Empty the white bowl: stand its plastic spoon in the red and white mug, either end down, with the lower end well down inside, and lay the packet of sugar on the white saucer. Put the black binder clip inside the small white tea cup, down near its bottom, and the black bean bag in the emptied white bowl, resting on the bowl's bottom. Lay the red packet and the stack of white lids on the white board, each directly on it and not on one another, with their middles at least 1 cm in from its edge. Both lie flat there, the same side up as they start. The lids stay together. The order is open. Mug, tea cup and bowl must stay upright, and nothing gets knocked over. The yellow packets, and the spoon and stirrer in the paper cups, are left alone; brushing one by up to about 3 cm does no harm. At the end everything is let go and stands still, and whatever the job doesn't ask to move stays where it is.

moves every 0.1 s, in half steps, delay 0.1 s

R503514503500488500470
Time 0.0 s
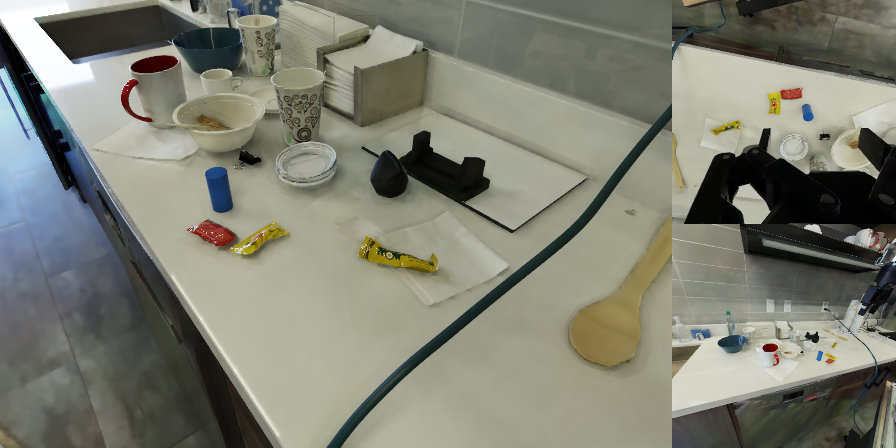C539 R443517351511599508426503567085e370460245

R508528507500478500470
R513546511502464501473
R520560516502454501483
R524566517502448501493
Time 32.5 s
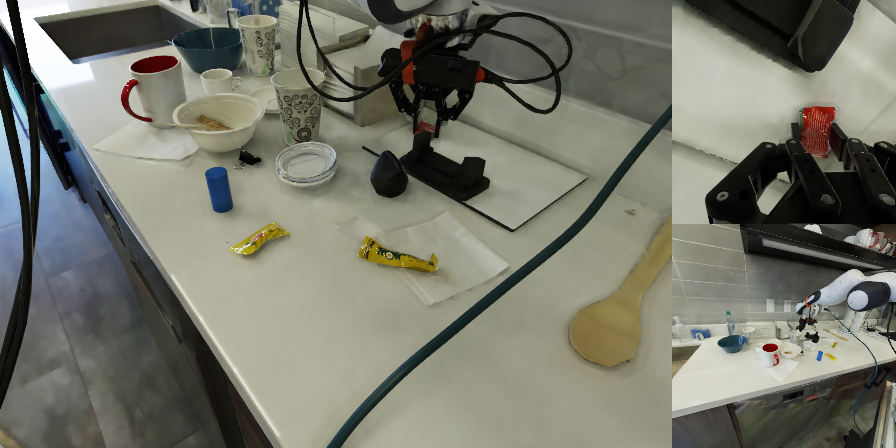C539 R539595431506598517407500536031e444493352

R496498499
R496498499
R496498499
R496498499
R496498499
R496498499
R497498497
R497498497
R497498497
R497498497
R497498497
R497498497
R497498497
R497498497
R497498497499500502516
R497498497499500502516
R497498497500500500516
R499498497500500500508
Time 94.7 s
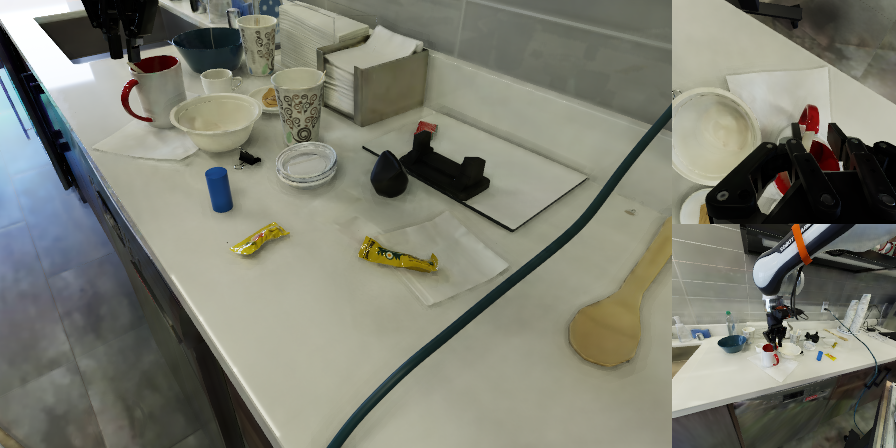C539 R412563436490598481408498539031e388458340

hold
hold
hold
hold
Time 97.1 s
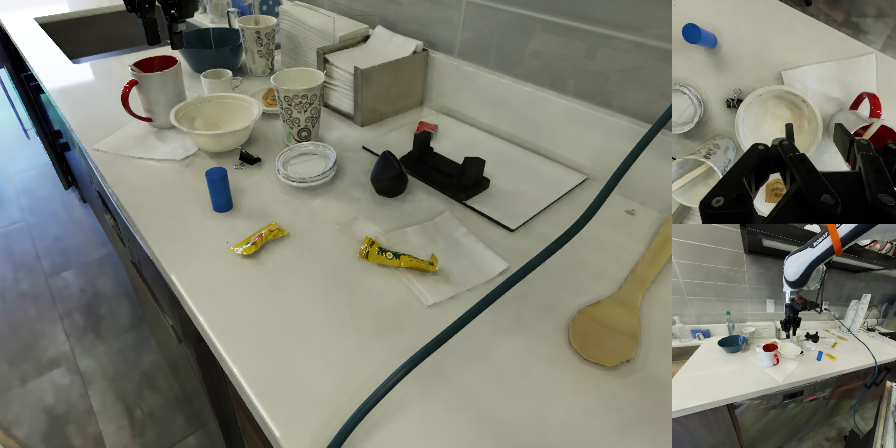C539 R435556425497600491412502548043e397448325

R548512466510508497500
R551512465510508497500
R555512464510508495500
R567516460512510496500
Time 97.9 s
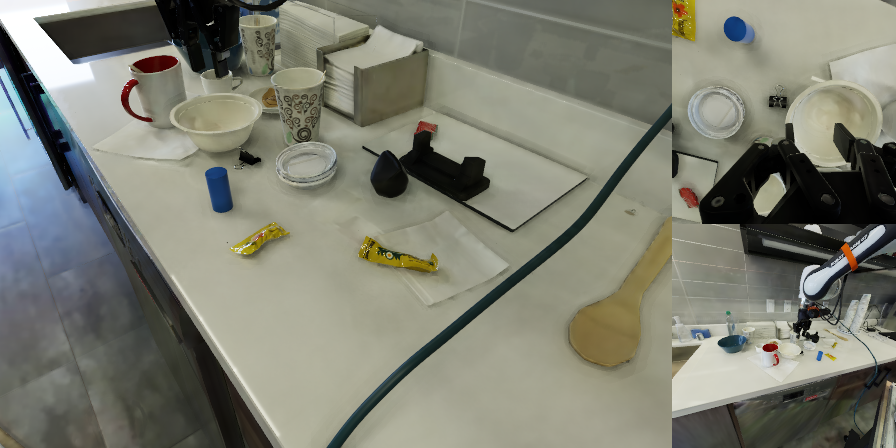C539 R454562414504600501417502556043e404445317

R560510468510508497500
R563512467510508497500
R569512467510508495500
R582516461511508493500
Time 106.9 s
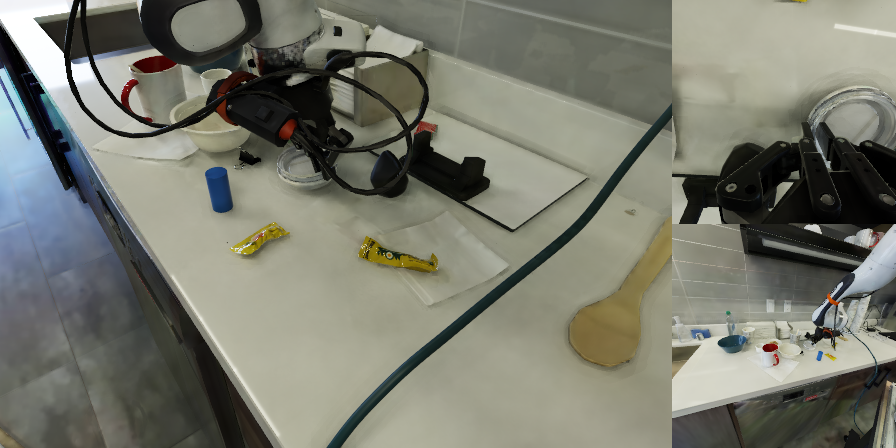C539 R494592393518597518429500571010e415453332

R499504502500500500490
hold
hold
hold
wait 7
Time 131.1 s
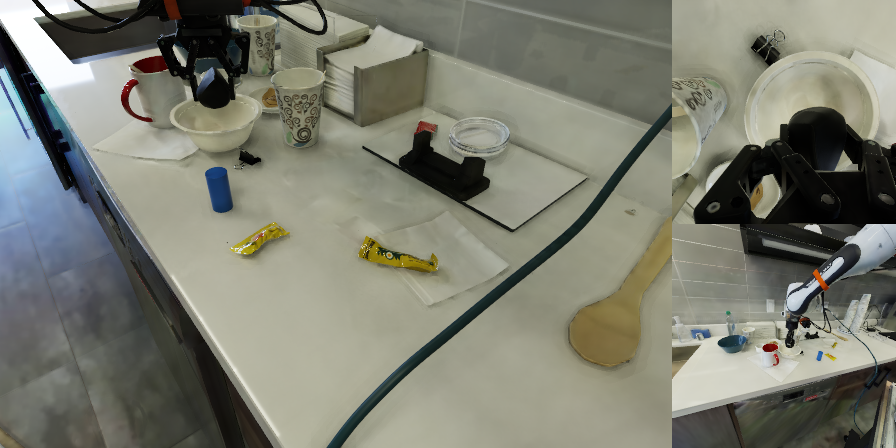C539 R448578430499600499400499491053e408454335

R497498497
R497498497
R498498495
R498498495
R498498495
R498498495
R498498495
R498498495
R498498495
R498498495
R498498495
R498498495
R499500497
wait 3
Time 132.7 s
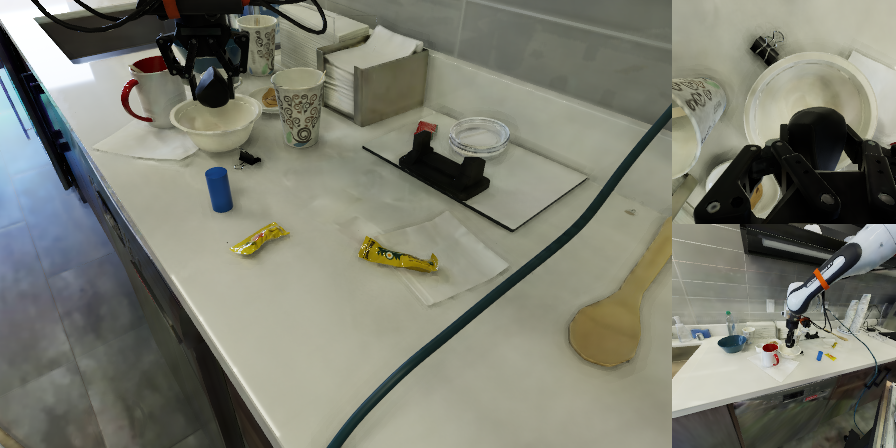C539 R448578429499600499400499491053e408454334

R501526498
R499546497
R501556498
R503560503
R506558508
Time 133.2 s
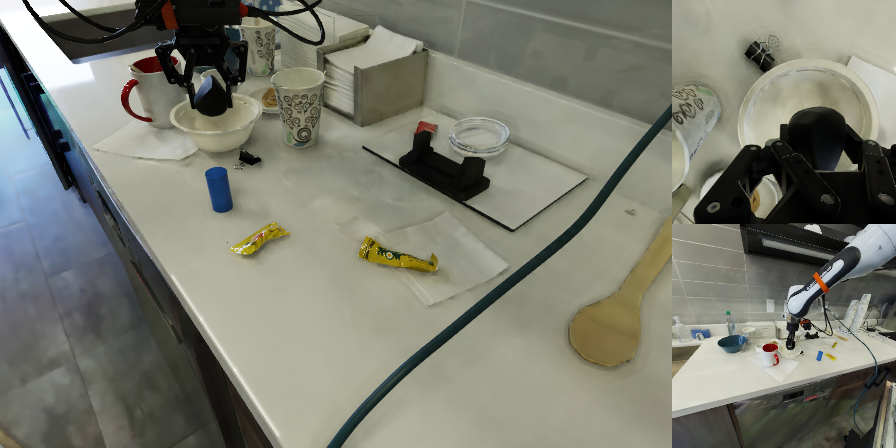C539 R447583428499600499400498492053e408454336

R509552510
R509544512
R511538512
R511528512
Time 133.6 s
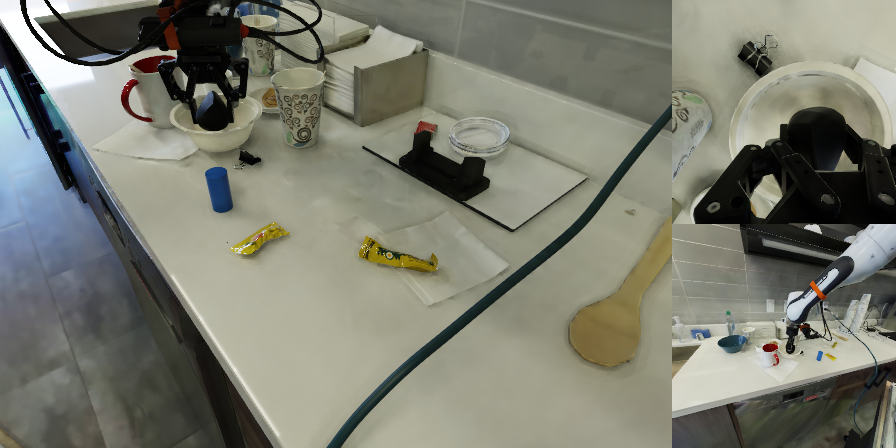C539 R447589428499600499400499492053e408456338

R511528512
R509528512
R509530512
R509528510
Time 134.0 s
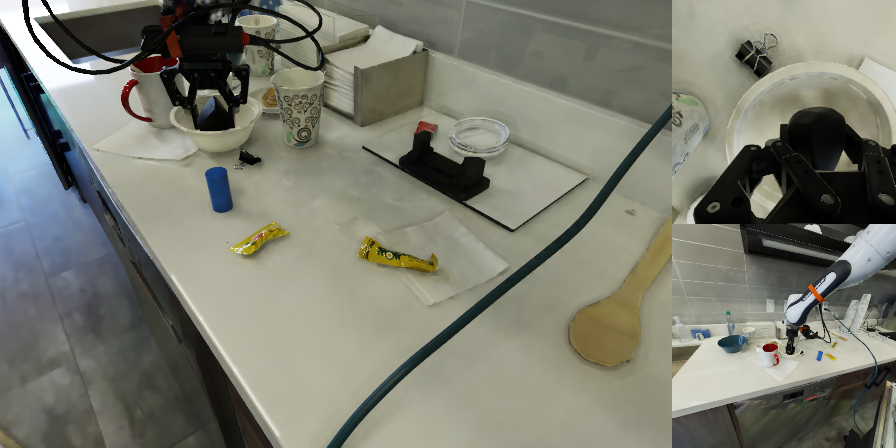C539 R447590428499600499400499492053e408457339

R509524510
R509518510
R509514512
R509512512
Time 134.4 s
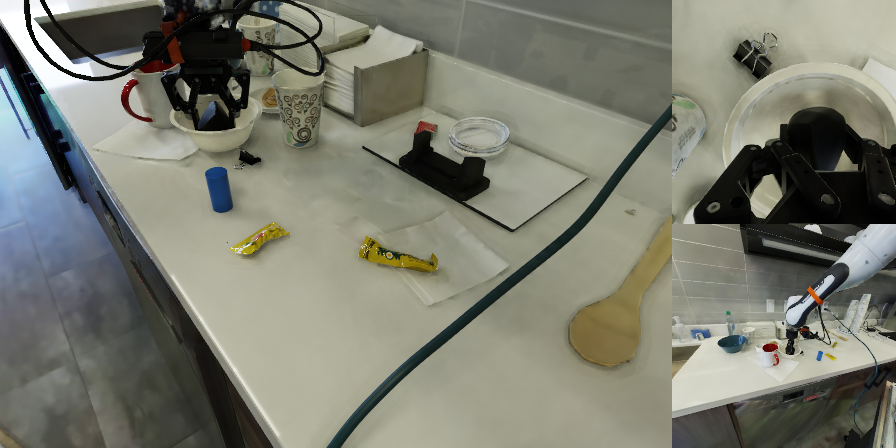C539 R447592428499600499400499492053e408458341

R509512510
R507510509
R506504508
R503500510
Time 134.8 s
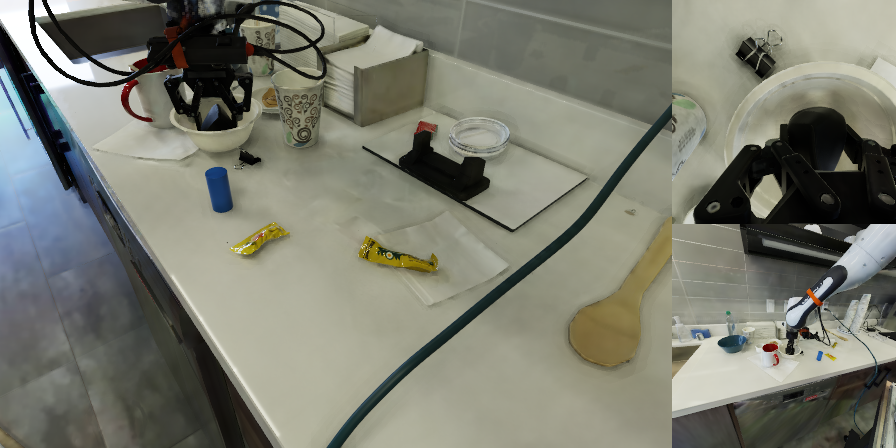C539 R448594428499600499400499491053e409459341

R502498507
R499498504
hold
hold
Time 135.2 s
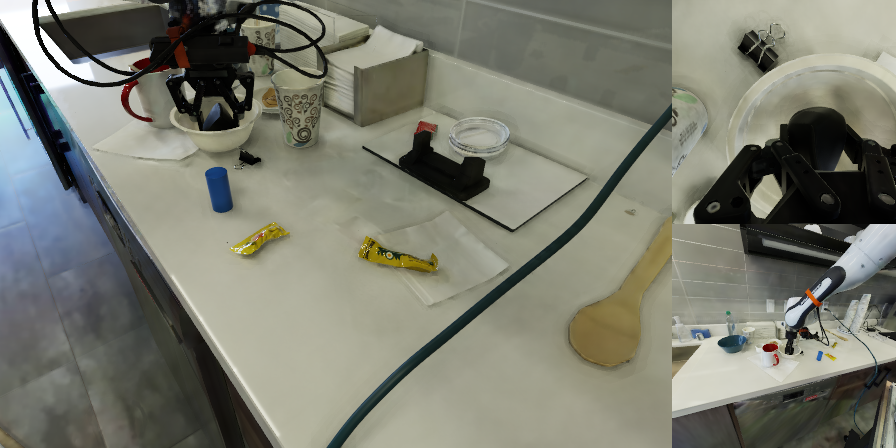C539 R448594429499600500400499491053e409459342

hold
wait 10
R501498498500500500518
R500498500500500500518
R500498500500500500518
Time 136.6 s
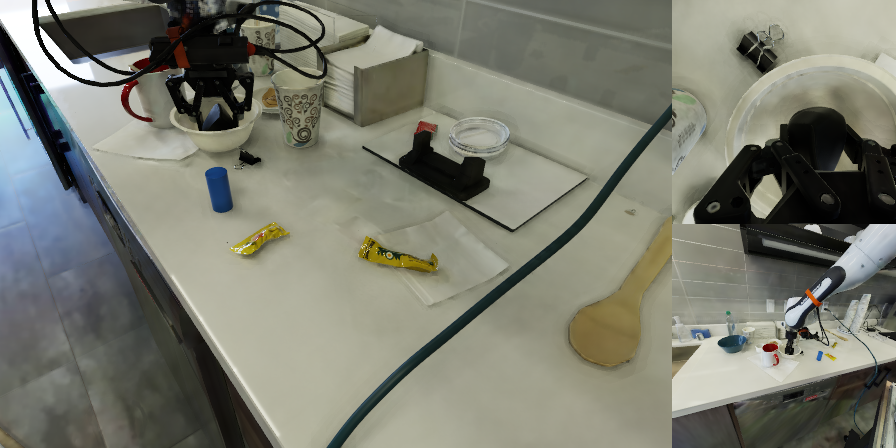C539 R448594429499600499400499491059e409459342

R500498500500500500511
hold
hold
hold
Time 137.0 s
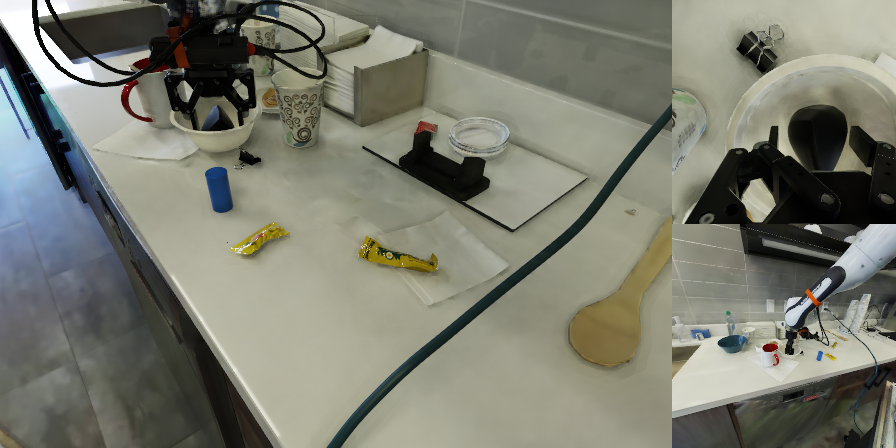C539 R448594429499600499400499490071e409459341

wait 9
R501466498
R501432498
R515396488507502505500
R528372476516502508500
R544376454527500514500
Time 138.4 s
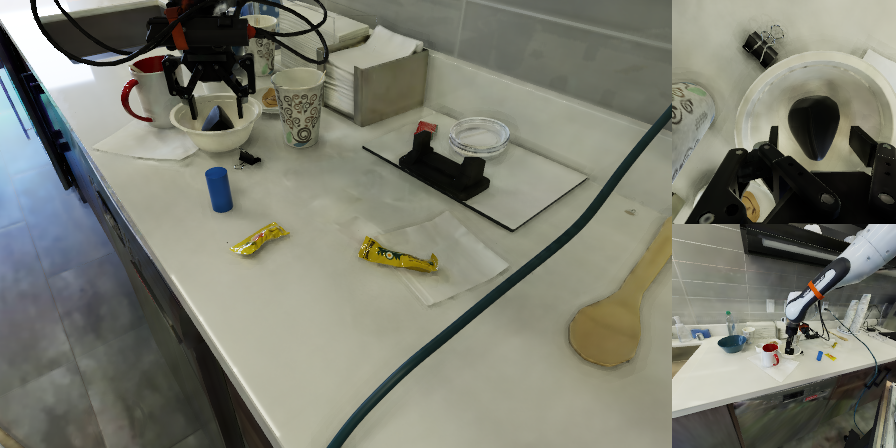C539 R449583430497600502400497492071e410455335

R553388434535500521500
R559406417540500525500
R563416412545500524500
R560456415545500522500
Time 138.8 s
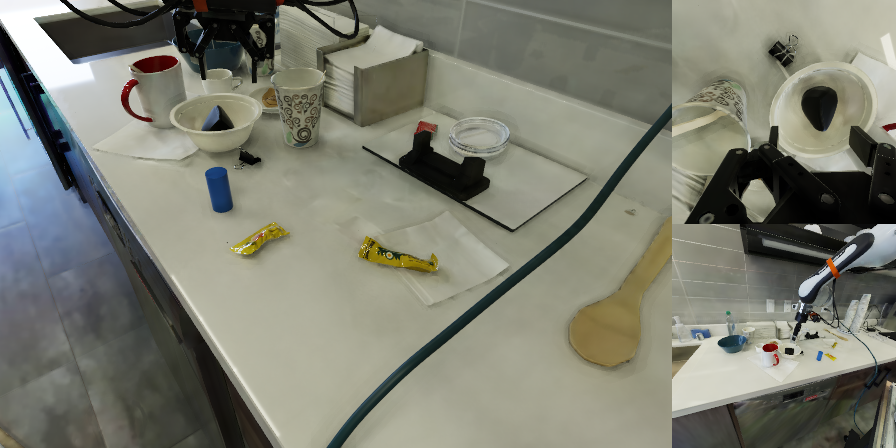C539 R458568424486597518401488492071e413448323

R556492420544500520500
R539516437531500513500
R527550454526500511500
R512568472524500511500
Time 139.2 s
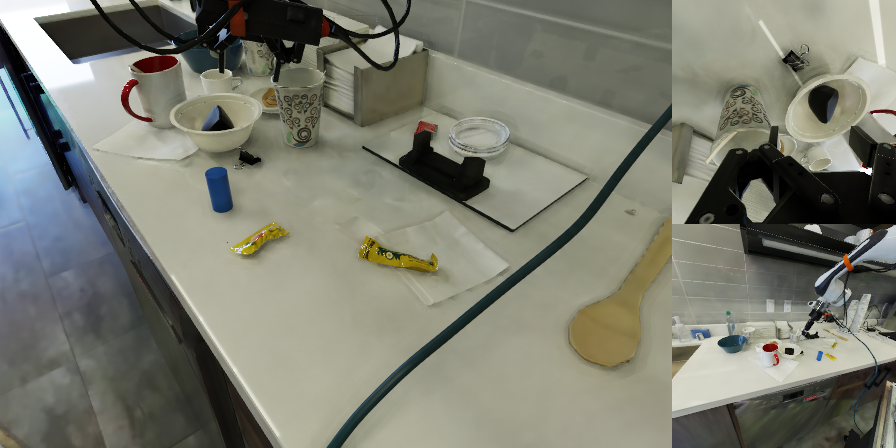C539 R467564414475589539403478489071e416445314

R506576483522498510500
R509566486513498505500
R510562489509498503500
R507554492509500503500
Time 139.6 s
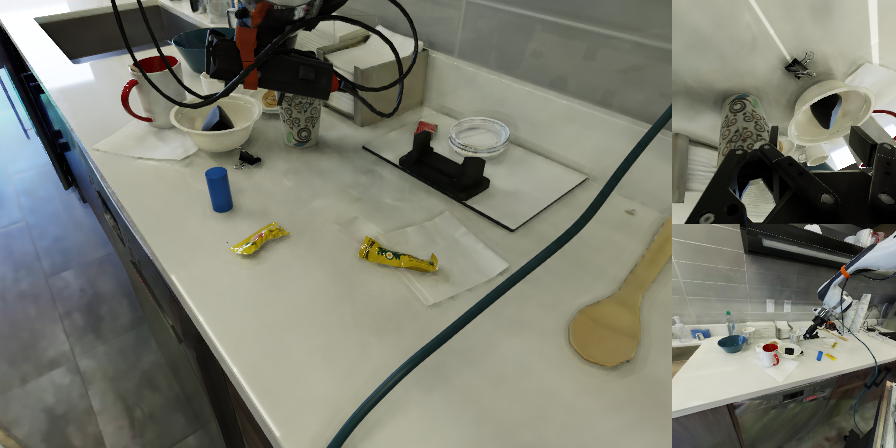C539 R468572412470582549405473486071e418446317

R506548494509500503500
R506546494508500503500
R507544492
R506536494
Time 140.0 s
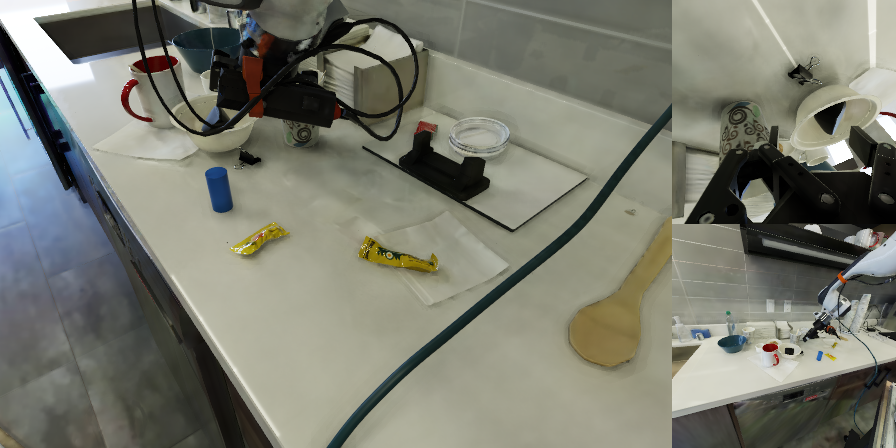C539 R468576412468578553405471485071e420448319

R506534494500500500500
R508534496502500501500
R508536494
R510536495
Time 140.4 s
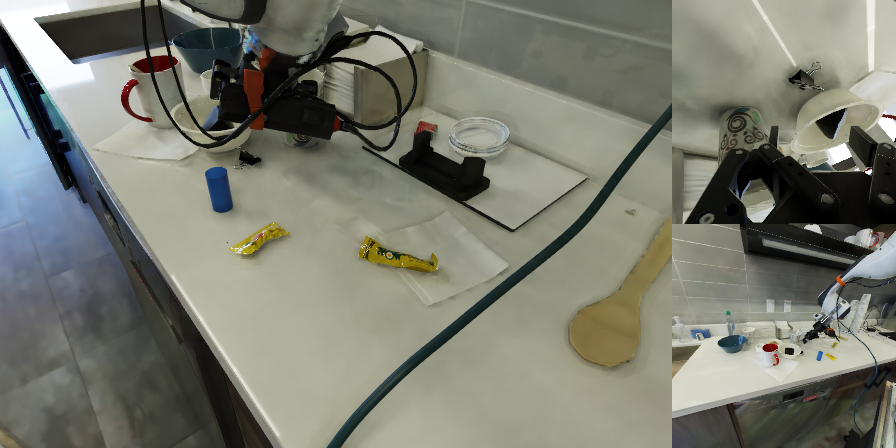C539 R467578412467577555406471484071e421449321

R510532495
R510526497
R510520497
R511518498
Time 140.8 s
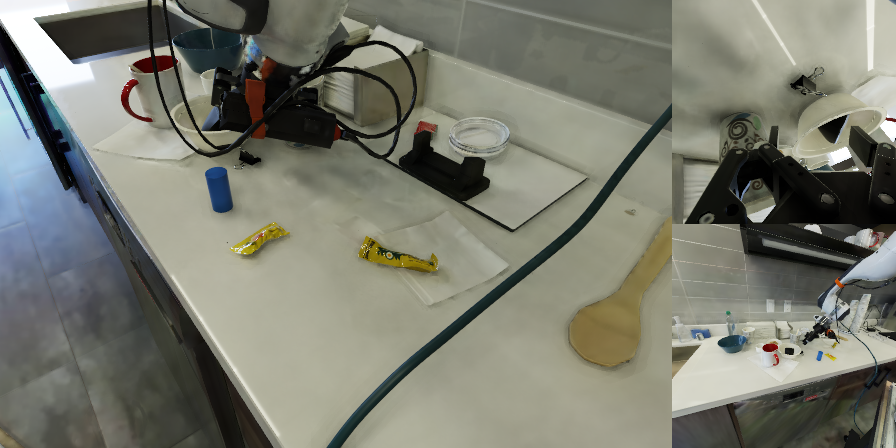C539 R467580411466576555406470484071e422450322

R511518498
R510518497
R508514496
R504508499
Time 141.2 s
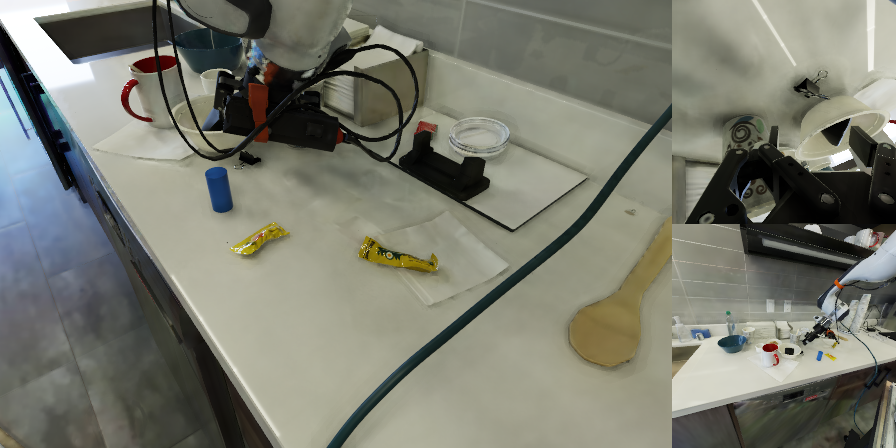C539 R468582411466577555406470484071e422450323

hold
hold
hold
hold
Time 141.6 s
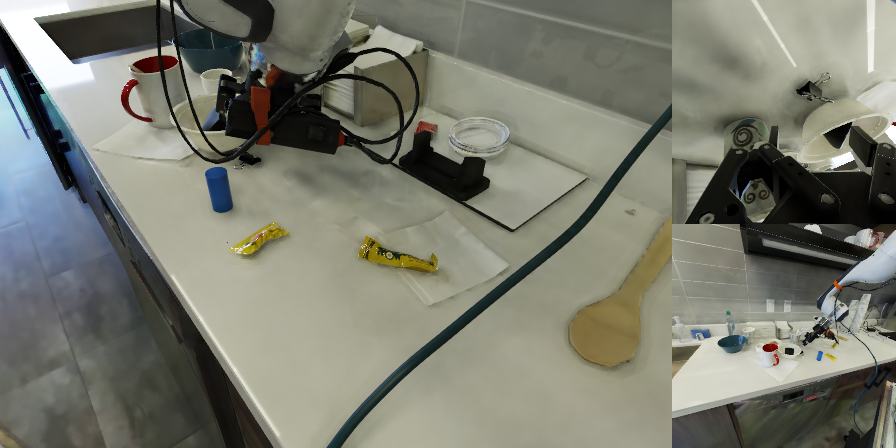C539 R468583411466577554406470484071e423451324

hold
hold
hold
hold
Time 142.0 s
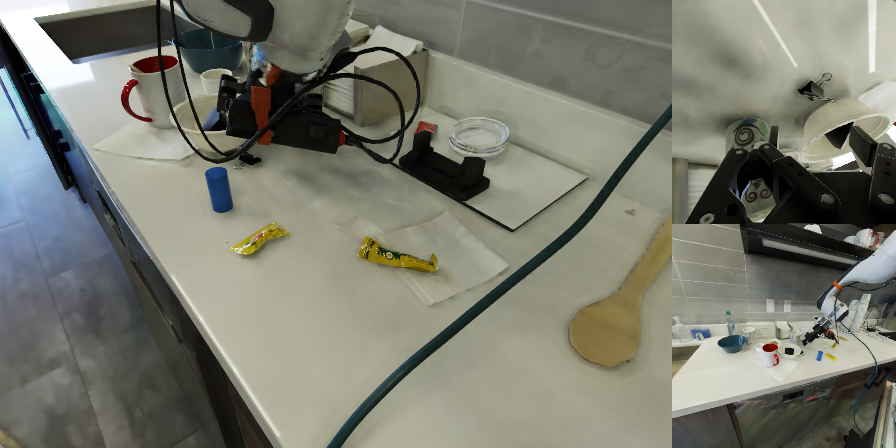C539 R469583411467577554406471484071e423451324

hold
R496504501500500500460
R495508502500500500460
R492514506500500500460
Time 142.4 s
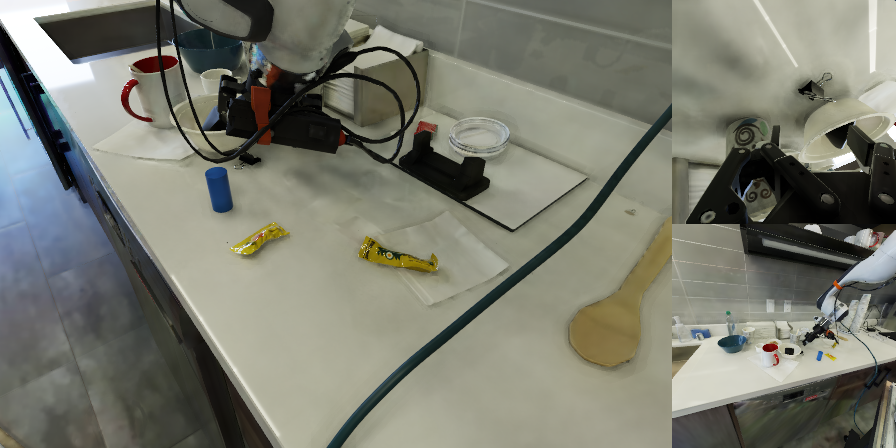C539 R469583412467577555406471484057e423451324

R491520507500500500460
R491528507500500500460
R492532510500500500463
R494534511498498499473
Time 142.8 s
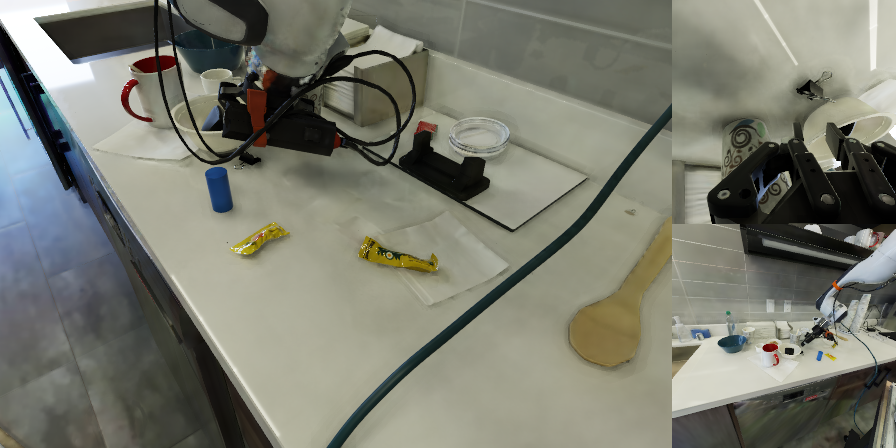C539 R467585413467576556406471485017e423451325

R495534513499498497483
R497534516499498497493
R498532518
R499526515
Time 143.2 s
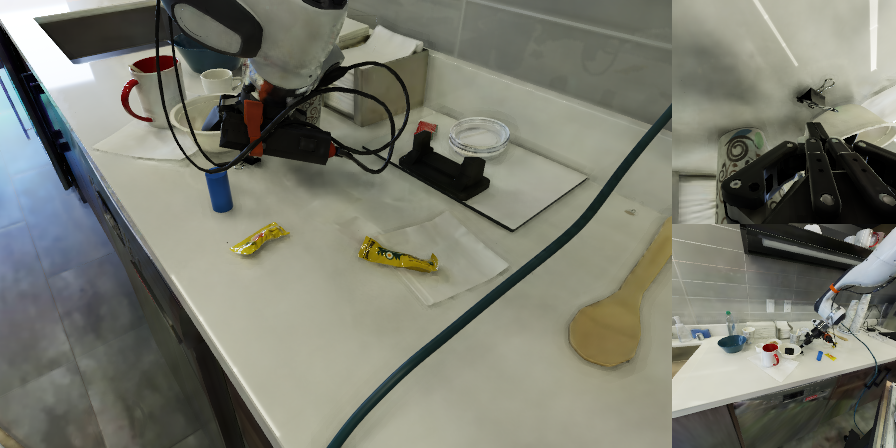C539 R465588414467577555406471485000e423453328

R501524515
R501522515
R502520513
R500522513
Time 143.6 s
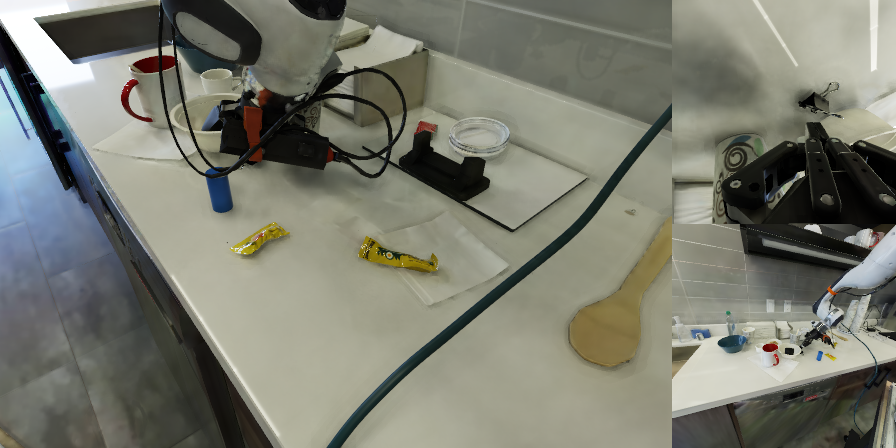C539 R465591415467577555406471485000e424454330

R500522513
R500520513
R500520511
R503516510
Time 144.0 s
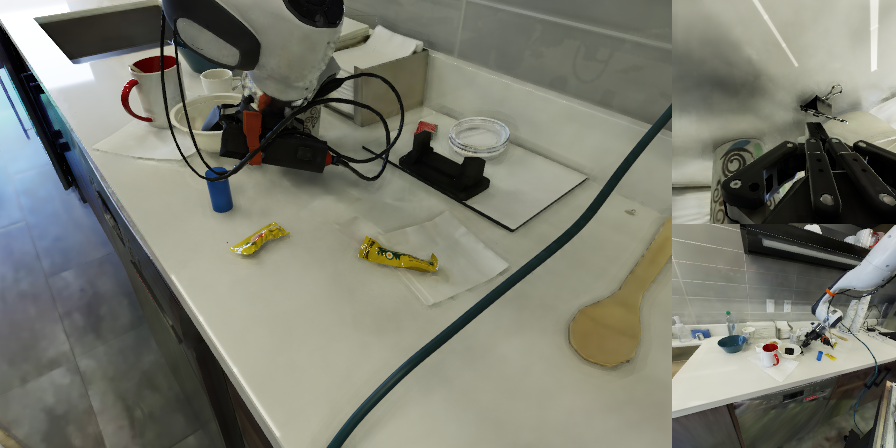C539 R464593416467577555406471485000e424455331

R504512508
R504510508
R504508508
R502508505
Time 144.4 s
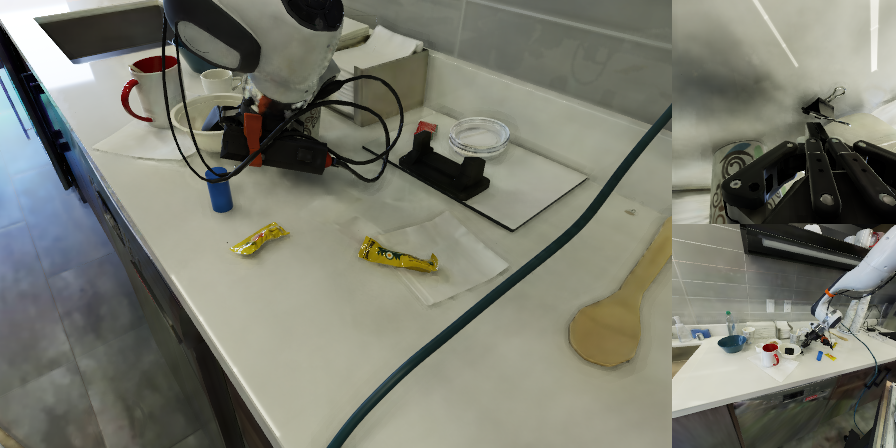C539 R465593417467577555406471485000e425456332

R502506505
R501506503
hold
hold
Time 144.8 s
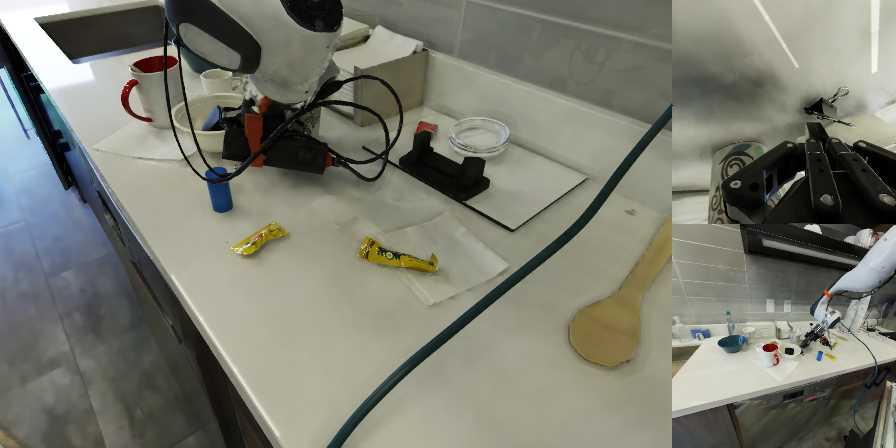C539 R464594417467577555406471484000e425456333

hold
R503498499
hold
hold
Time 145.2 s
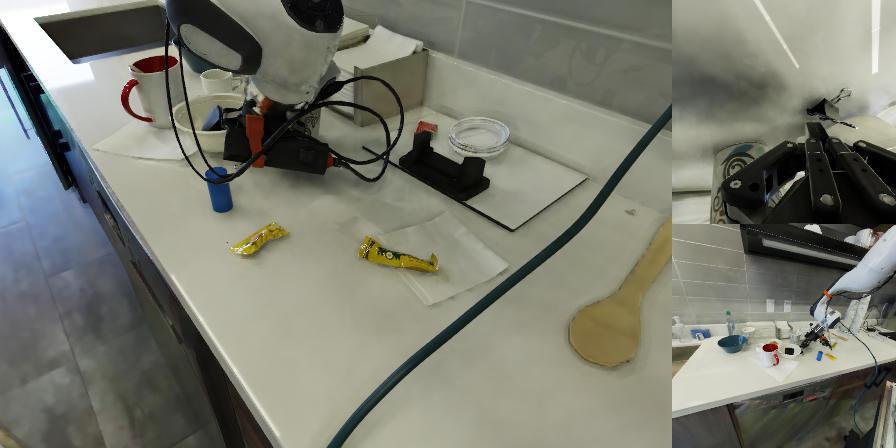C539 R465594417468577555405472484000e425457333

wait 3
R496498492
R492498487
R487496476
R482498466
R477496456
R473492450
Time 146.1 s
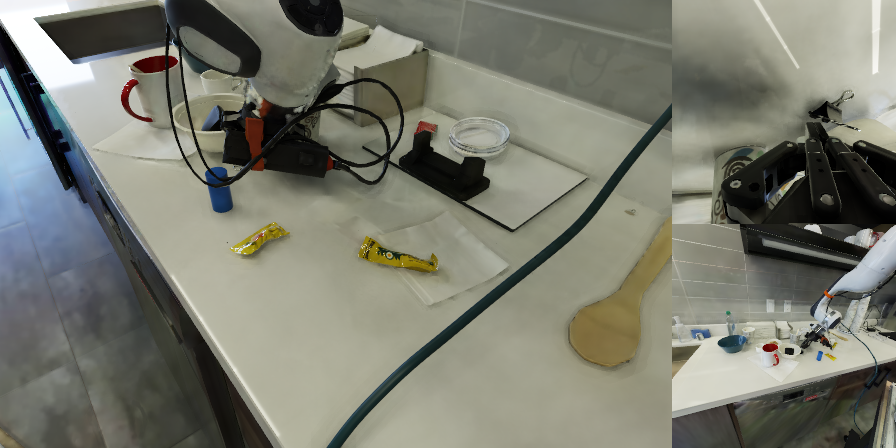C539 R465596415468578554405472484000e424456332

R472486448
R469486444
R470486447
R473486450
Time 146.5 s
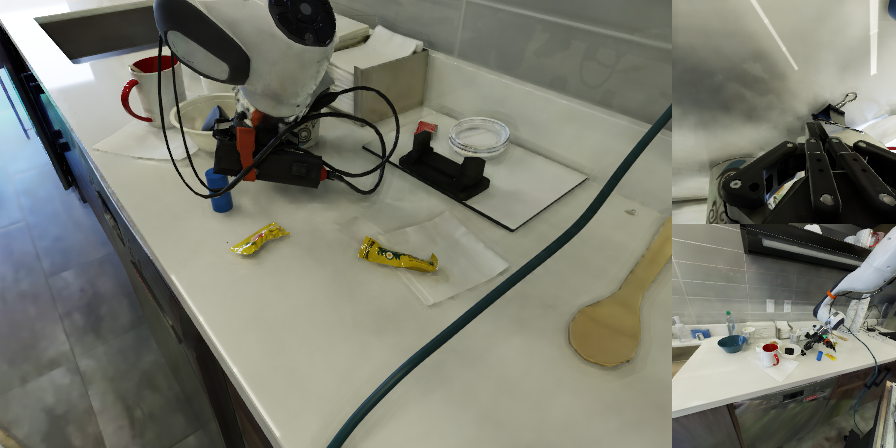C539 R462596410467577554406471484000e424455330

R478486460
R482486468
R487466476495506496500
R490446481486512491500
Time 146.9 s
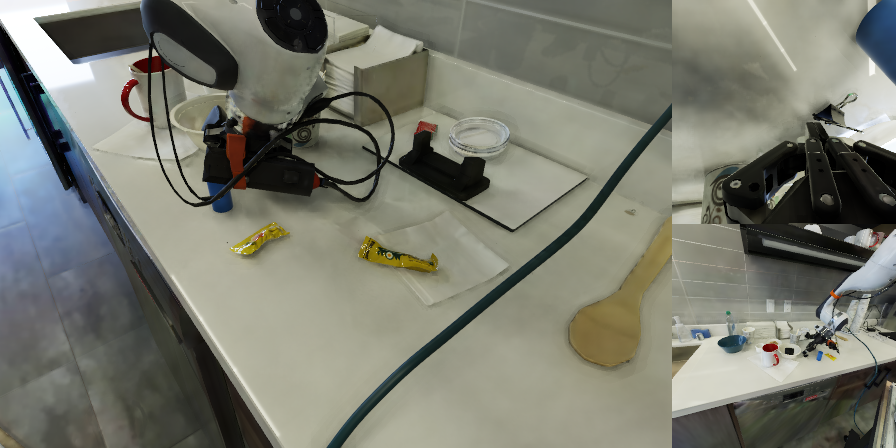C539 R461595406467577554406471484000e423453328

R489438483476520485500
R482434485468526482500
R479440482464528481500
R478448479462530480500
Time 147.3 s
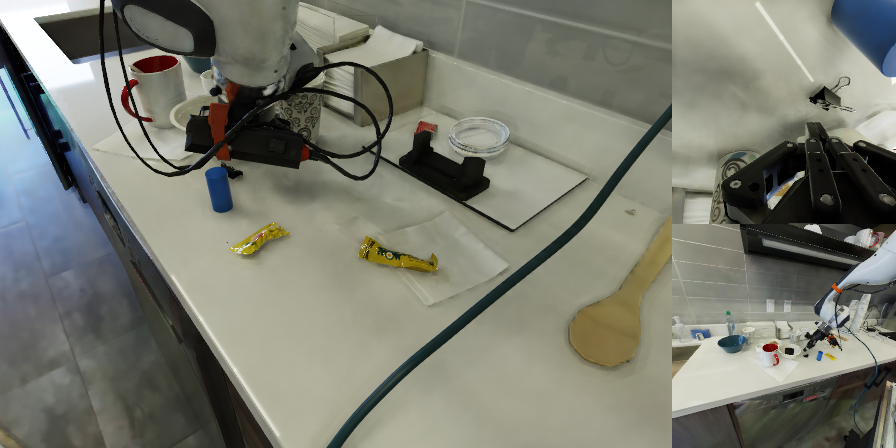C539 R461588406481587545402479498000e417449322

R481454474462532480500
R485458471465532479500
R483464469470530483500
R484466467474528484500
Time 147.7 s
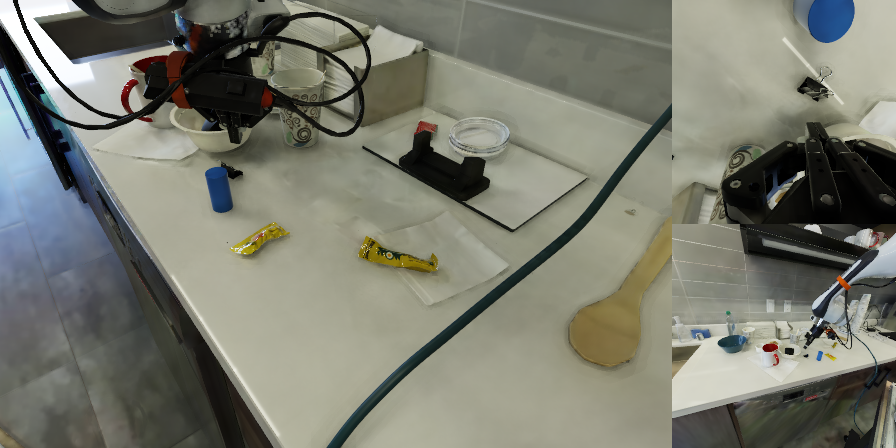C539 R460583406496596529401492514000e412445317

R483472469481522489500
R485478471486518491500
R486486474493512495500
R487492476496508501500
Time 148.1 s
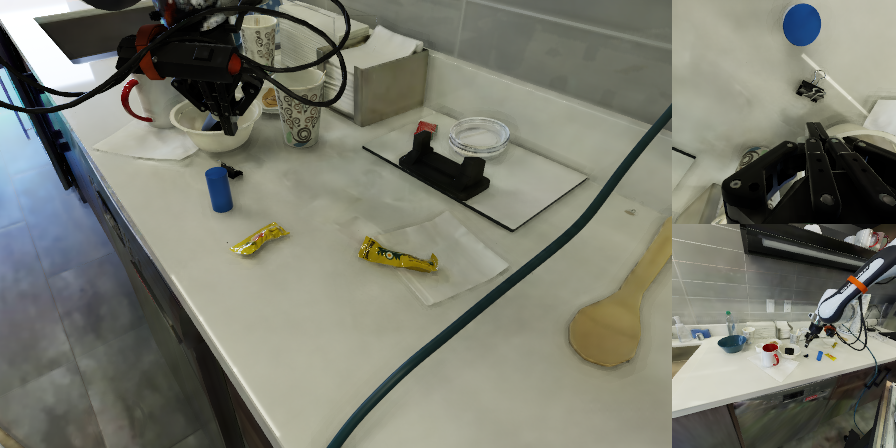C539 R459579404505598521403500523000e411444313

R489494477
R490496480
R490496480
R490496481
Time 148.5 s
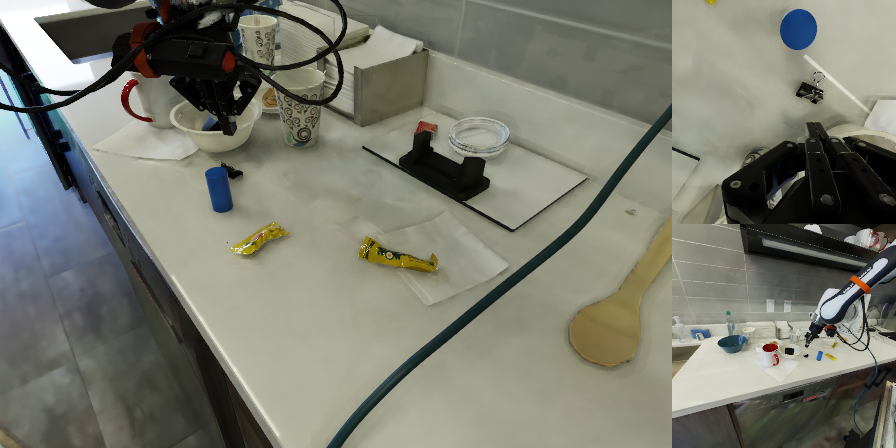C539 R459579404505598521403500524000e411444312

R489496483
R491494488
R496496492
R499498497
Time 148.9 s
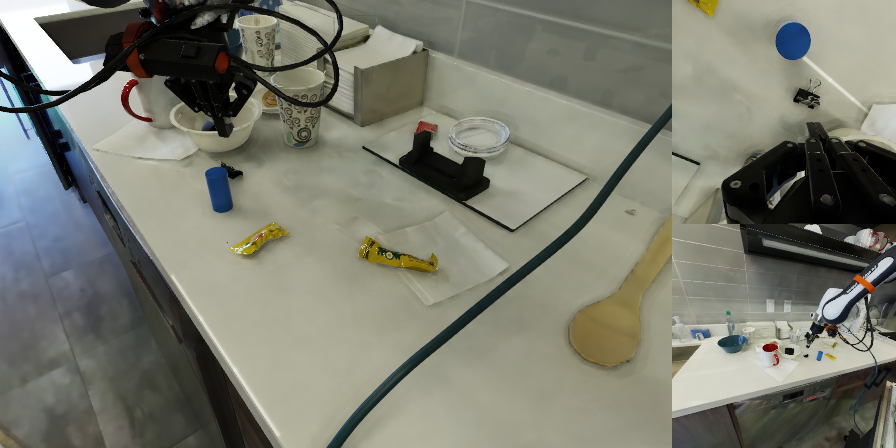C539 R457579401504598520403499525000e411443310

hold
hold
R504502501
R504502501
R504502501
R504502501
R504502501
R504502501
R504502501
R504502501
R504502501
R504502501
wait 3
R501500504
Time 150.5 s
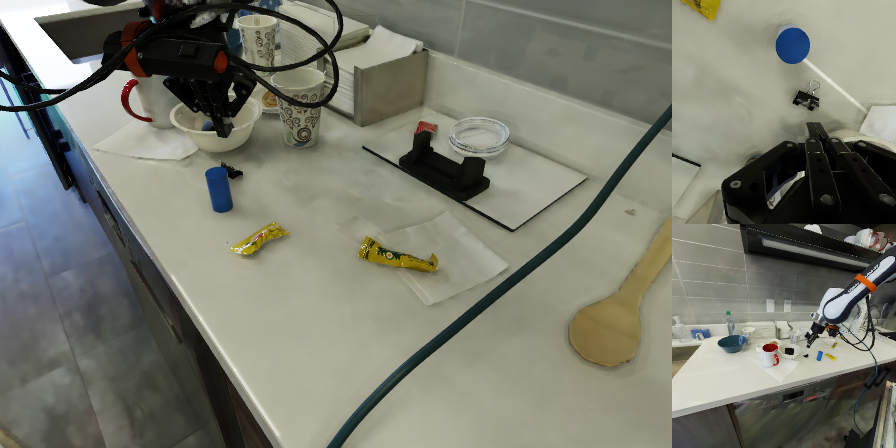C539 R458579401504598520403499525000e411443310

R501500504
hold
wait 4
R498508499503510497540
R496514499508520494540
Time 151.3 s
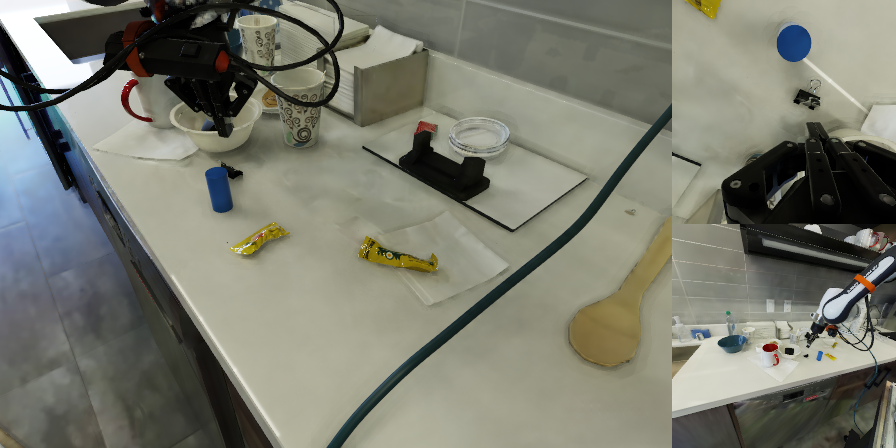C539 R458579401504598520403499526004e411443311

R494524498513532492540
R489534494518540491534
R486542491520542490524
R484544490522544491515
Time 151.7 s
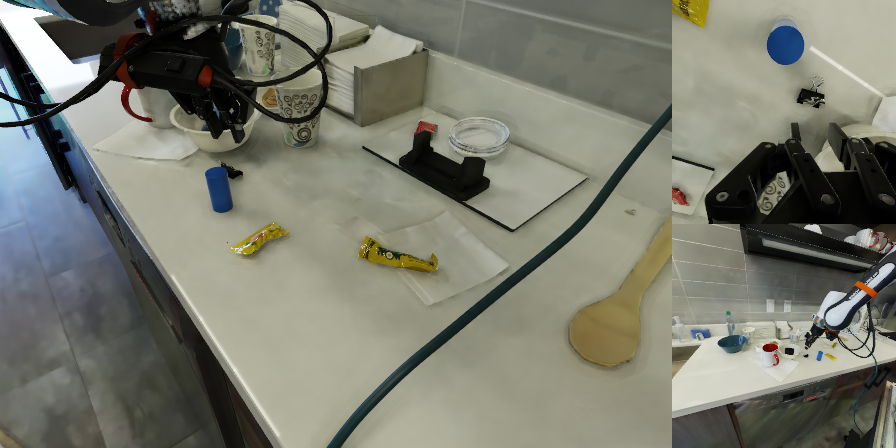C539 R458582402512596525409501542041e411444313

R488546492517532493505
R492544493512522496500
R498540495507514498500
R501532496507510498500
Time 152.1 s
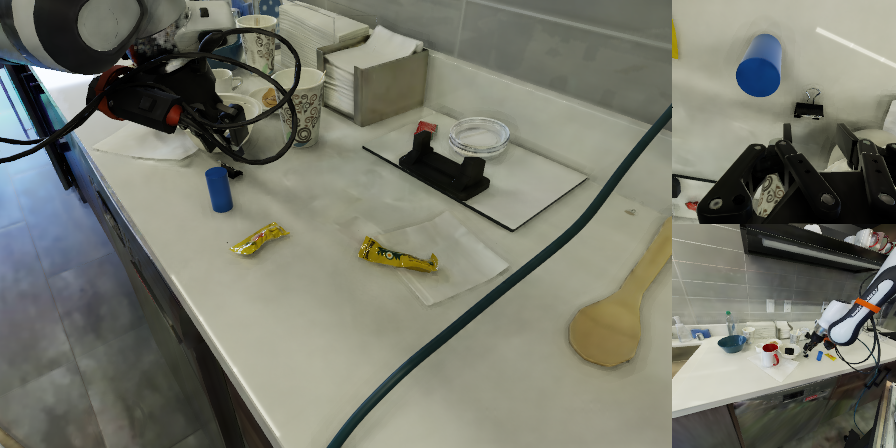C539 R456588401518594528415501552047e410446319

R503526497506508500500
R505516498506508500500
R505514498504508499500
R504512501504506499500
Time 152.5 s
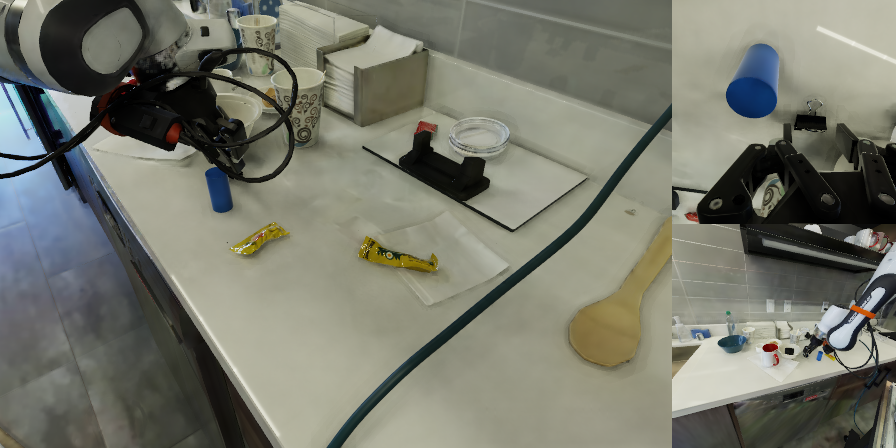C539 R456593401518594528416500554047e412448323

R503514503504506499500
R504514506504504499500
R507510505505506498500
R507504505505504498500
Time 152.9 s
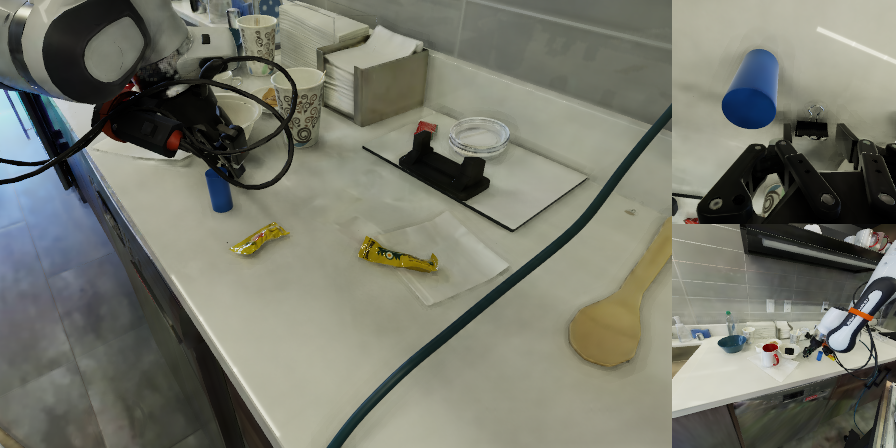C539 R456595401518594528416500554047e412449325

R505500504505504498500
R505498504504504499500
R503496503506504500500
R503496503504504499500
